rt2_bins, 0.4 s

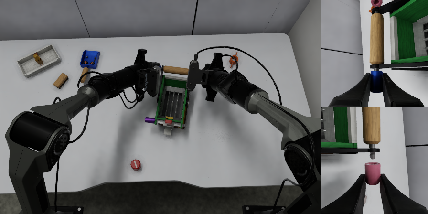R 442 -140 121, 59 20 -78, 80 -15 58, 19. L 470 20 117, 56 -62 -54, -62 11 -78, 17. Camera 9 2 853, 40 0 -92, -1 -100 -1

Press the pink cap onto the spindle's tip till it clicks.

0 130 131 125 126 128 126 255 128 128 128 128 128 128 255
